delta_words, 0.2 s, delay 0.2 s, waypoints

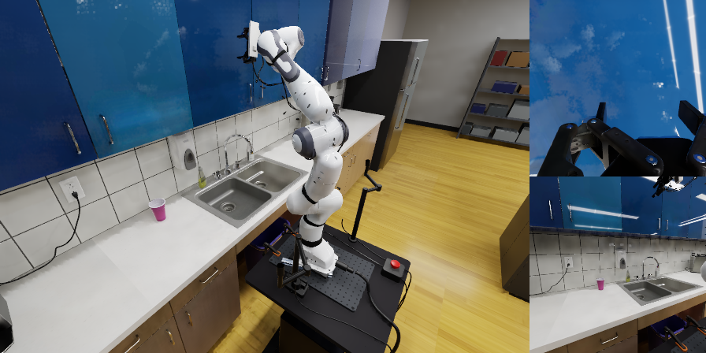R -130 68 1339, -81 14 57, 3 -96 29, 88. Camera 977, 0 51 86, 100 0 0

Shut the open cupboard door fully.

R left 3 away 2 tipaway 0 close 1
